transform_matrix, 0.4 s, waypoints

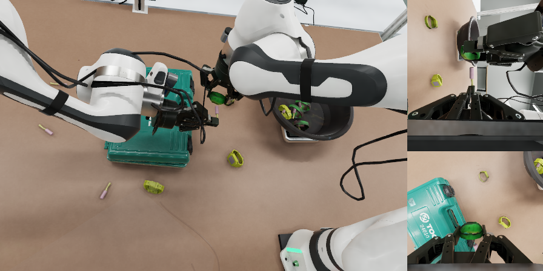R 426 -198 207, -1 0 -100, -40 -92 0, 51. L 342 -179 209, -2 -98 -20, 0 -20 98, 6. Camera -1 -2 851, 42 -20 -89, -6 -98 20
right matrix: 0.917 -0.398 -0.009 0.426 -0.398 -0.917 -0.001 -0.198 -0.008 0.005 -1.000 0.207; gripper: 0.051
left matrix: 1.000 -0.002 -0.025 0.342 -0.025 -0.204 -0.979 -0.179 -0.004 0.979 -0.204 0.209; gripper: 0.006

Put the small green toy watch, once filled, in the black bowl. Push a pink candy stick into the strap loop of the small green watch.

right matrix: 0.917 -0.399 -0.008 0.426 -0.399 -0.917 -0.001 -0.198 -0.007 0.004 -1.000 0.206; gripper: 0.011
left matrix: 1.000 -0.005 -0.025 0.345 -0.026 -0.209 -0.978 -0.186 -0.001 0.978 -0.209 0.208; gripper: 0.000
